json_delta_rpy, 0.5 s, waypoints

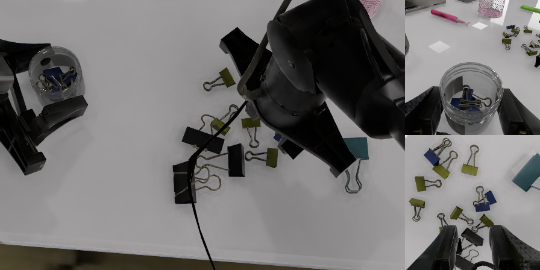R 311 -93 57, 5 4 -100, -73 -68 -6, 30. L 353 126 28, 50 -76 -41, -83 -56 2, 50. Camera 10 1 853, 34 -3 -94, 5 -100 5

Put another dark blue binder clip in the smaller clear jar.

{"right": {"position": {"x": -6.4, "y": -9.5, "z": -16.3}, "rotation": {"roll": -2.8, "pitch": 3.1, "yaw": -1.1}}, "left": {"position": {"x": -0.7, "y": -0.2, "z": 0.1}, "rotation": {"roll": -0.3, "pitch": -0.4, "yaw": -0.3}, "grip": 0.49}}
